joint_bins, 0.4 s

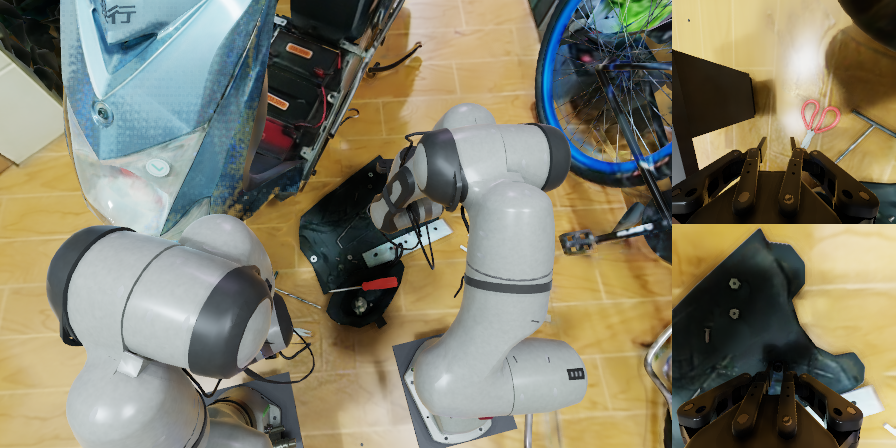R joints -9 52 1 -127 -14 179 16, 471 -281 23, 0 0 -100, -20 -98 0, 19. L joints -22 24 -12 -169 -44 173 -75, 152 141 131, -33 2 -95, 94 -8 -33, 40. Camera 87 -4 1212, 30 -7 -95, -23 -97 0

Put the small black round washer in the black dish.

131 99 129 101 130 126 131 0 128 128 128 128 128 128 128 116
